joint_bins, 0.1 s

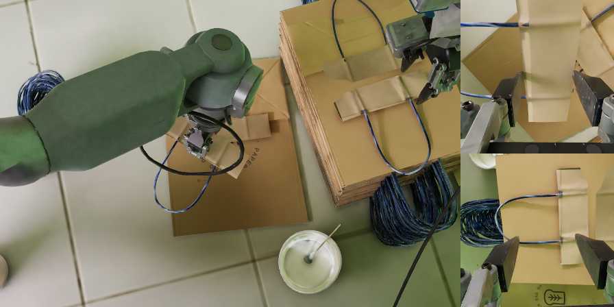R joints 44 56 -120 75 47 1 -57, 469 -277 286, -19 13 -97, 96 24 -15, 56. L joints 6 -75 62 -67 -160 -26 -70, 443 27 114, -3 7 -100, 85 -52 -6, 47. Camera 121 1 1194, 27 -1 -96, -4 -100 0

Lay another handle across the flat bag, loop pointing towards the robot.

128 128 128 128 128 128 128 142 135 127 119 134 122 120 135 106
